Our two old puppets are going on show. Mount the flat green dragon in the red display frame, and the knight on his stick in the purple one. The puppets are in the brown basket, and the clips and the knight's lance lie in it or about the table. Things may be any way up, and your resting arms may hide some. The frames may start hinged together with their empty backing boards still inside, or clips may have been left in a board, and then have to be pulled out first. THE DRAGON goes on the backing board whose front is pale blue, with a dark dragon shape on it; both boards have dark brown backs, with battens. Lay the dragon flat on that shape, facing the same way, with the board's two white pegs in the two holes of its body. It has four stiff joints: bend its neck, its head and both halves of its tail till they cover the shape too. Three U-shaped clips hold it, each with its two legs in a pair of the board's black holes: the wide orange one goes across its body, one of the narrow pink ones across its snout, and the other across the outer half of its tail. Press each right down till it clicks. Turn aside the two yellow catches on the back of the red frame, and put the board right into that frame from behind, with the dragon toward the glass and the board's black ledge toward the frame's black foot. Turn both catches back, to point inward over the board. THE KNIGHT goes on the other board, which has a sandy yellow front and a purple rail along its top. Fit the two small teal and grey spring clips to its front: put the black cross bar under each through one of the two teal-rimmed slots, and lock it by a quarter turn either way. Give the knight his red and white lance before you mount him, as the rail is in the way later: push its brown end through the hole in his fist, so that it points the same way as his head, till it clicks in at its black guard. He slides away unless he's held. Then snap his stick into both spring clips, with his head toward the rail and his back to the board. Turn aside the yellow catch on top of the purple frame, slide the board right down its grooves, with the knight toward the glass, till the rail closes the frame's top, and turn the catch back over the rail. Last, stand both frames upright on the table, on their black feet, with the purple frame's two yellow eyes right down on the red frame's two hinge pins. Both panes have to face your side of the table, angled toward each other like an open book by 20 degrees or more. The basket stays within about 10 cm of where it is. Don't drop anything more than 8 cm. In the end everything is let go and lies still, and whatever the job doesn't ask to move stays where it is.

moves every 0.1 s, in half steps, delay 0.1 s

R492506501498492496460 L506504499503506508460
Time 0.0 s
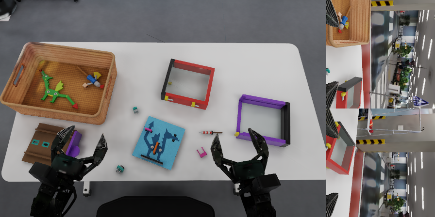C567 R553669310483508598599498517095e556644162 L446675310528514595596491473094e437645164

R486512501497484494460 L512506497506514519460
R486514503495482491460e581496510 L519510496510520525460e419496508
R486514503495482489460e597492514 L521510494511522527460e402492512
R472518501495472487460 L523516492509524529460
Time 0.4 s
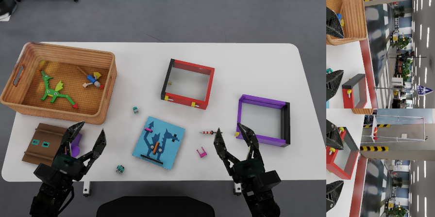C567 R550671310474512596596494527055e565644163 L449676309536513592593506463056e428645165

R468524501493468487460 L523514494509522529471
R472524503494468483463e581496538 L523512494511522529482e431490523
R474522503494468483478e580494542 L523512494511522529493e429490525
R470524503491466485491 L523514494509522531500
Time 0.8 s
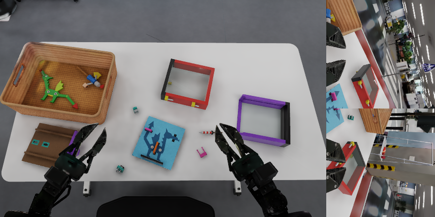C567 R544676310455520587587486547005e580643169 L454678308547515587582528450023e415644169

R470524503491466485500 L523512494509522529500
R470522503493466485500 L521510494511522529500
R470524503493466485500 L519512496511522529500
R472524503494466483500 L521512494511522529500
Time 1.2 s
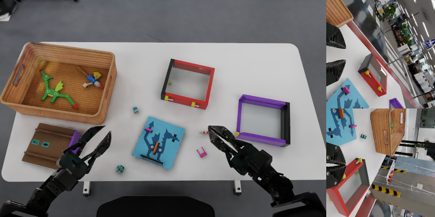C567 R537681310438530572571482568000e592642179 L458681307556521580565548442022e406643174

R471524505494468483500 L521510494511522529500
R471524505493468485500 L523510494509524529500
R470524503493466485500 L521510496509524529500
R471524505494466483500 L521508496511522529500
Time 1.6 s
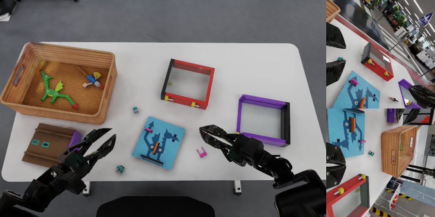C567 R531686310427541554550479584000e600642192 L462683305563528572543564437022e400642179

R471524505494466483500 L523508494511522527500
R471524505494468483500 L525508494511522527500
R473524505494468483500 L523508494511522529500
R472522503493466485500 L523506494511524529500
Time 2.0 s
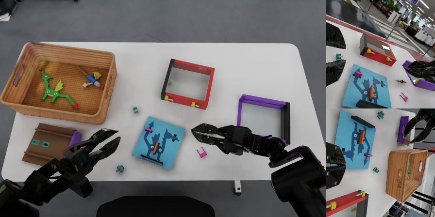C567 R525692310421552533526480594000e603643207 L466686304567537564518576437022e395641184

R473524505493466485500 L522508496511524529500
R471524507493468485500 L522508496511522529500
R469522507493468485500 L523506494511522527500
R467520505493466485500 L523506494511522527500
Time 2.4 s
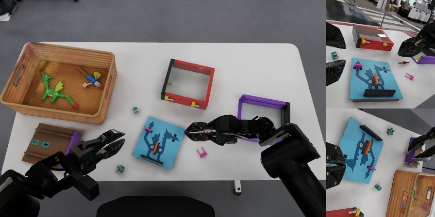C567 R520697309422562511500484599000e601644223 L470689303568547556491581442022e391640190

R469520507495468485500 L521508496511522529500
R469522507493468485500 L523506494511524529500
R470524503493466485500 L523506494511524527500
R471520505495468485500 L522506496511522527500
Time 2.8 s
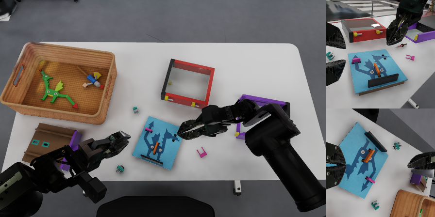C567 R514702309430570489475490596000e594644238 L474691302565558549465581452022e388640197

R475520506493472485500 L523508494511522529500
R479516506495478489500 L525506494511524527500
R483512504497482492500 L525506494511524527500
R488512501497484492500 L521508496511522529500
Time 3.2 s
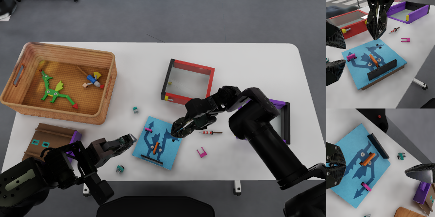C567 R510706310439575474457497590000e586643250 L478694300559567544442574466022e387641205

R486510503497484494500 L522506496511522529500
R492506503498492496500 L524506496511524527500
R498502504 L526504497511524527500
L522506496511522527500
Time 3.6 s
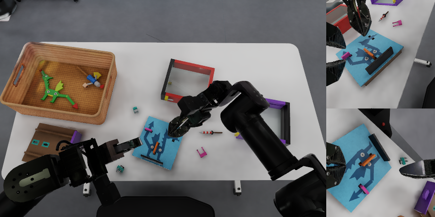C567 R507708310444577468450500587000e581642255 L482696299551576540423561482022e389644213

Re509488507 L524506496511522527500
Re511488507 L523508494511524527500
L524506496511524527500
L520510498511522529500
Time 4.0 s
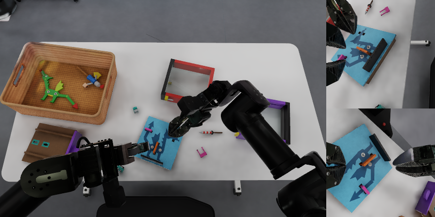C567 R508708310445577468450500587000e582641256 L486698298540583539410544500022e393647222

L524508496511522527500
L522510496511522529500
L521508496511522527500
L514504497506514517500
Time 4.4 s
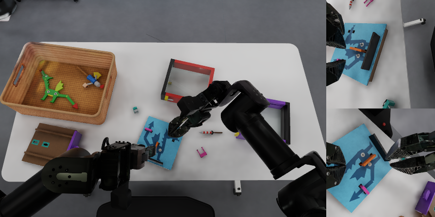C567 R508708310445577468450500587000e582641256 L490700297528587540404523517022e400650230

L510504499505510513500
Re509490507 L510506499506512517500
Re509490507 L514506497506514519500
L510504499505510511500
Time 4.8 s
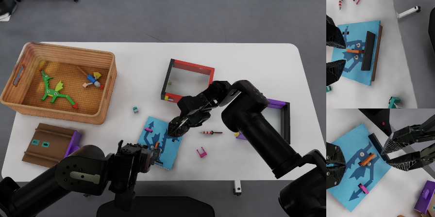C567 R507708310444577468450500587000e583640256 L492701296522588542404511527022e404651235

L508504501505510511500
L508506499506512517500
L510504501503508510500
L506502501
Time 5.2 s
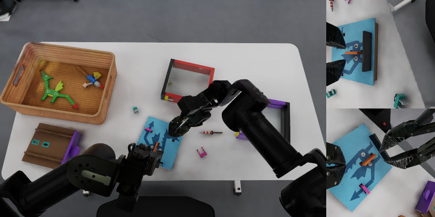C567 R508708310445577468450500587000e583640256 L494702296517588544406501534022e408652239

hold
hold
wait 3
R500504500 L504516504
R500508498 L505530507
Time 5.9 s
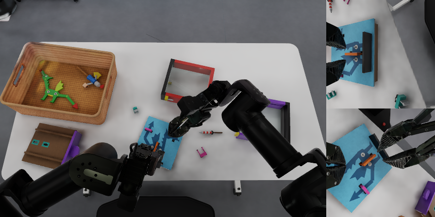C567 R508708310445577468450500587000e583640257 L494703296516589543406501534022e409652239

R500510498 L506528505
R500512498 L506524503
R500512498 L506520503
R498510498 L504516502
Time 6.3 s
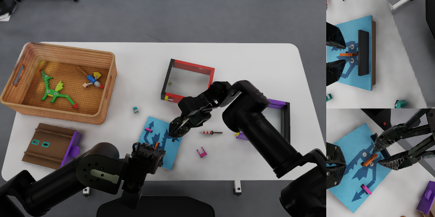C567 R508709310445577468451500587000e583640257 L495708298516588544406500535022e410652239

R498510498 L504514502
R498512498 L504514504
R500512496 L502512504
R500514496 L502506502502500500479
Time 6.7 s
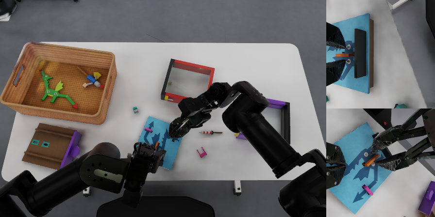C567 R508711310445577468450500587000e582640257 L496711299516589543406500535022e411653239

R500516496 L502502500502500500479
R498512496 L502500498500500498485
R496506496
R496506496
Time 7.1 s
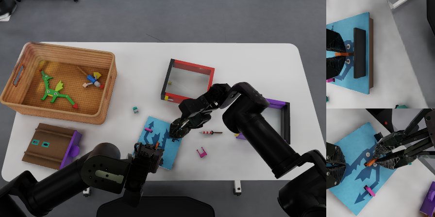C567 R509712310444577469450500587000e582640257 L496711299516588544406500535006e411653239

R498506496
R498506496
R498506496
R498506496
R498506496
R498506496
R498506496
R500506496
R500504496
R500504496
R500506496 L500496500
R500508496 L500492500
R500508496 L500488500
R500508496 L500486500
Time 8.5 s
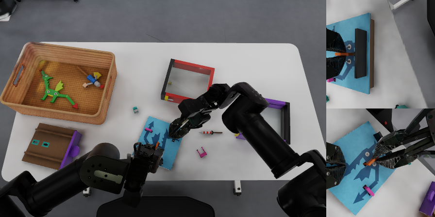C567 R508712310444577468450499587000e582640257 L496710299517588544406501534005e411653239

R502508496 L502484500
R502508496 L502486500
R502508496 L502492500
R502508496
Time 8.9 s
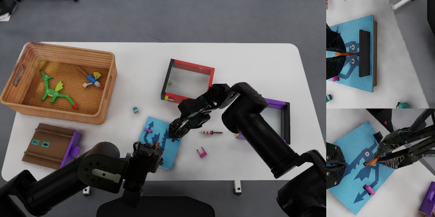C567 R508712310444577468450499587000e582640257 L496708299517588544406501534005e411652240

R502508496
R502508496
R502508496
R502508496
R502508496
R502508496
R502508496
R502508496
R502508496
R502508496
R502508496
R502508496 L492472499500498498496
R502508496 L486444497500494496496
R502508496 L466422495503484490496
R502508496 L453416489504478482496
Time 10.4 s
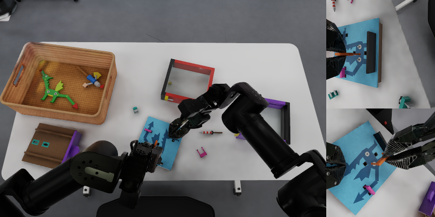C567 R508712310444577468450499587000e582640257 L494700298517588545405503531005e409652239

R502508496 L441432484502474480496
R502508496 L438446482502472480496
R502508496 L438470478502470478496
R502508496 L438486480502470478496
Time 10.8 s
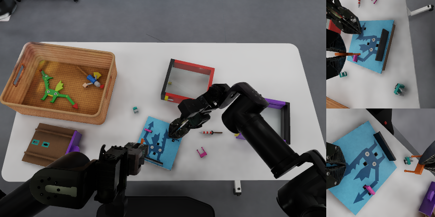C567 R508712310444577468450499587000e582640257 L483687295521584550402516513005e397648227

R502508496 L436498477502472480496
R502508496 L434500477502472480496
R502508496 L434502475500472480496
R502508496 L434502475500472480496
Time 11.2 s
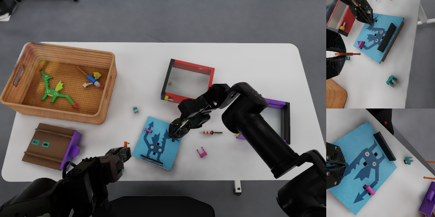C567 R508712310444577468450499587000e582640257 L470685292523579556405532493005e385639209

R502508496 L436508475502472482496
R502508496 L434512475502470482496
R502508496 L440532476500474482496
R502508496 L444548476500476484496e491454447
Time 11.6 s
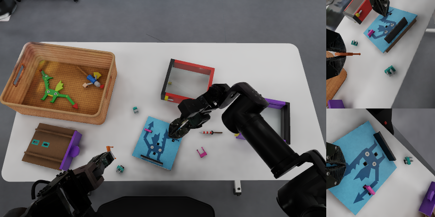C567 R508712310444577468450499587000e582640257 L458686288522575563414546476005e378626193

R502508496 L456546481499482490496
R502508496 L467548485499488492496
R502508496 L473548491501488492496
R502508496 L473550491499488494496
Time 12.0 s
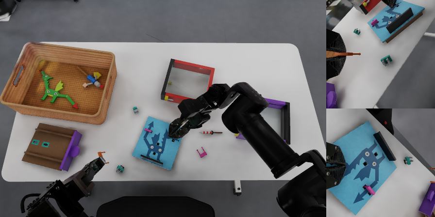C567 R508712310444577468450499587000e582640257 L451695286521572566422553467005e378621186

R502508496 L481540492498492496496
R502508496 L484526494
R502508496 L488522495500496498496
R502508496 L488520497500494496496
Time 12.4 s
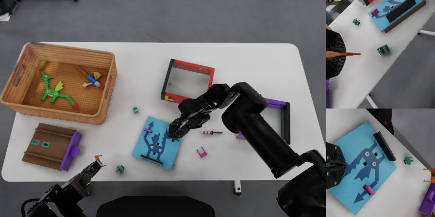C567 R508712310444577468450499587000e582640257 L447702285520572567426555463005e380622182

R502508496 L488520495
R502508496 L490516497500496498496
R502508496 L492516497
R502508496 L492516495500496498496
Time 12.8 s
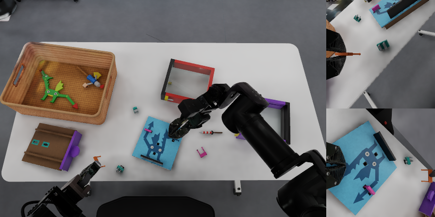C567 R508712310444577468450499587000e582640257 L446705284520571567428557461005e381623181

R502508496 L490514497
R502508496 L492510497
R502508496 L494506499
R502508496
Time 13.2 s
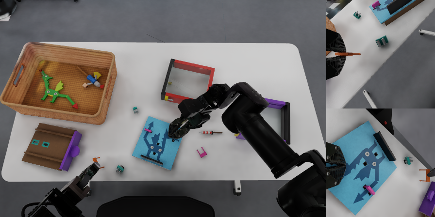C567 R508712310444577468450499587000e582640257 L445707284519571568429558460005e382623180

R502508496
R502508496
R502508496
R502508496
R502508496
R502508496
R502508496
R502508496
R502508496
R502508496
R502508496
R502508496 L500506500
R502508496 L502512498
R502508496 L502510500
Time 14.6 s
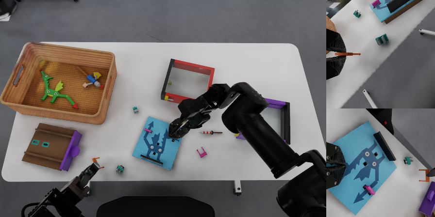C567 R508712310444577468450499587000e582640257 L444708284519571568429558460006e382624180

R502508496 L502510500
R502508496 L502512500
R502508496 L502508498
R502508496
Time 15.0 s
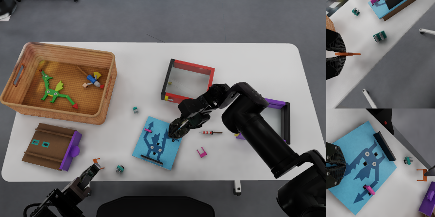C567 R508712310444577468450499587000e582640257 L444710284519571568429558459006e383625180

R502508496
R502508496
R502508496
R502508496
R502508496
R502508496
R502508496
R502508496
R502508496
R502508496
R502508496
R502508496
R502508496 L500500500500498500538
R502508496 L500500500500498500538
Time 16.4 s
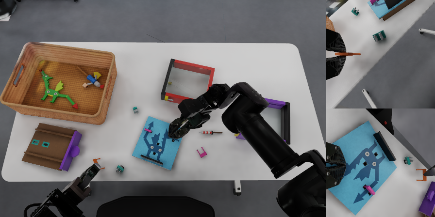C567 R508712310444577468450499587000e582640257 L444711284519571568429558460008e383625180

R502508496 L500502500498500500532
R502508496 L498500502500500500514
R502508496
R502508496
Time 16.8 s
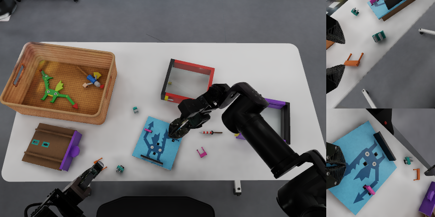C567 R508712310444577468450499587000e582640257 L444711284519571568429558459041e383625180

R502508496
R502508496
R502508496 L496482479
R502508496 L490460461
R502508496 L512462481484498494500
